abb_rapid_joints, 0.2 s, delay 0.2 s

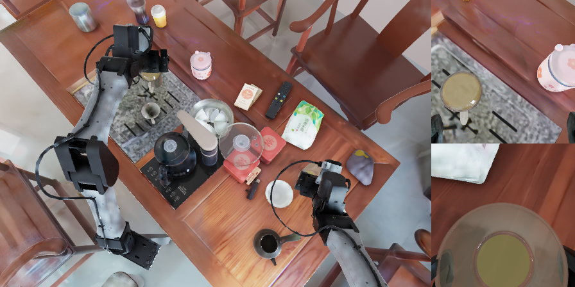R joints 21 107 61 0 8 9, 454 -160 70, 69 12 -71, 16 -99 0, 83. L joints 19 122 114 -36 4 -4, 557 485 199, 69 15 -71, 32 -94 11, 95. Camera 150 60 896, 30 14 -94, 43 -90 0
T_ROB_R: MoveAbsJ [20.9,106.9,60.9,0.0,8.1,8.5], vmax, fine, tool0;
T_ROB_R: g_MoveTo 82.6;
T_ROB_L: MoveAbsJ [18.6,122.4,113.6,-36.4,4.4,-4.5], vmax, fine, tool0;
T_ROB_L: g_MoveTo 95.2;

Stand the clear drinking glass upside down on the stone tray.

T_ROB_R: MoveAbsJ [21.0,106.2,62.2,-1.8,7.8,8.1], vmax, fine, tool0;
T_ROB_R: g_MoveTo 65.4;
T_ROB_L: MoveAbsJ [11.1,109.4,109.1,-49.7,19.6,-21.8], vmax, fine, tool0;
T_ROB_L: g_MoveTo 89.8;
